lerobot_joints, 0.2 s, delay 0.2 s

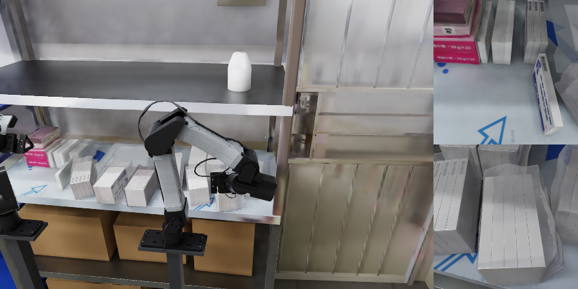R joints -84 83 51 -75 -57 -106, 158 -444 154, 82 24 -52, 25 -97 -4, 95. L joints 43 28 42 -56 34 25, 189 325 230, 83 1 -55, 2 -100 2, 98. Camera -750 -506 783, 88 10 -47, 11 -99 0
{"right_j1.pos": -84.2, "right_j2.pos": 82.6, "right_j3.pos": 50.8, "right_j4.pos": -74.7, "right_j5.pos": -57.0, "right_j6.pos": -106.5, "right_grip.pos": 97, "left_j1.pos": 42.8, "left_j2.pos": 28.1, "left_j3.pos": 42.4, "left_j4.pos": -56.0, "left_j5.pos": 34.0, "left_j6.pos": 25.1, "left_grip.pos": 100}

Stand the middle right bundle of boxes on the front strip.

{"right_j1.pos": -85.1, "right_j2.pos": 82.0, "right_j3.pos": 52.1, "right_j4.pos": -74.7, "right_j5.pos": -53.1, "right_j6.pos": -107.6, "right_grip.pos": 98, "left_j1.pos": 42.8, "left_j2.pos": 28.1, "left_j3.pos": 42.4, "left_j4.pos": -56.0, "left_j5.pos": 34.0, "left_j6.pos": 25.1, "left_grip.pos": 100}
